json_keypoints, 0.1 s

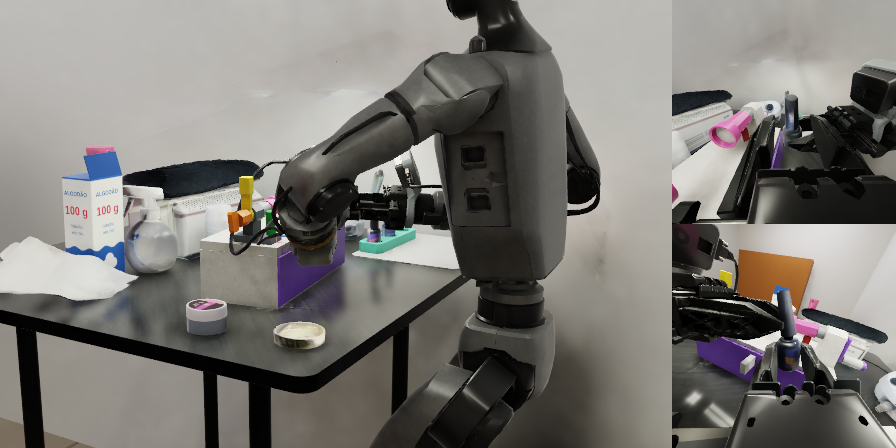R 242 -53 119, 88 47 5, 44 -86 25, 25. L 240 -31 146, 28 -95 16, -96 -29 -2, 37. Camera -322 1008 340, 47 -86 -21, -88 -48 1
{"right": {"points": [136.3, -109.3, 112.7, 232.3, -33.9, 112.9, 252.2, -72.8, 124.3]}, "left": {"points": [206.0, 82.2, 127.0, 212.3, -39.6, 145.8, 267.1, -23.2, 146.7]}}

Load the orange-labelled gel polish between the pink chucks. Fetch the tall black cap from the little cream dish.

{"right": {"points": [136.2, -109.1, 112.6, 237.9, -44.7, 116.1, 246.7, -62.0, 121.2]}, "left": {"points": [206.5, 82.1, 127.0, 212.6, -39.7, 146.2, 268.0, -23.0, 147.2]}}
